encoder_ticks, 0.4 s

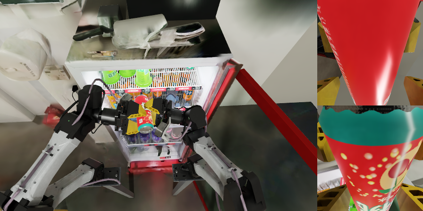R joints 20 46 19 48 -59 -64, 168 -18 315, 16 97 20, 11 -22 97, 54. L joints -26 50 53 -33 67 -71, 122 -2 326, -10 -97 -20, 12 -22 97, 80. Camera -151 -48 852, 53 -3 -84, -6 -100 0
2277,2569,2269,2590,1381,1325,54,1747,2618,2654,1670,2806,1244,80

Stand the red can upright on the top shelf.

2277,2555,2274,2571,1383,1325,35,1731,2614,2637,1715,2763,1209,81
